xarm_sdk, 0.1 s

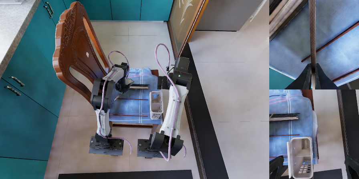R 282 -201 311, 46 -1 -89, -3 -100 0, 90. L 348 85 72, -8 2 -100, -63 -78 3, 5. Camera -140 -36 970, 50 3 -87, 6 -100 0
right.set_servo_cartesian([281.6, -201.0, 311.3, -179.8, -27.7, -1.5])
right.set_gripper_position(850)
left.set_servo_cartesian([347.6, 85.0, 71.9, 178.1, 4.1, -38.9])
left.set_gripper_position(48)

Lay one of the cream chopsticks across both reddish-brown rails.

right.set_servo_cartesian([281.5, -200.9, 311.4, -179.8, -27.7, -1.5])
left.set_servo_cartesian([324.7, 97.2, 69.2, 178.8, 4.7, -23.8])
left.set_gripper_position(0)
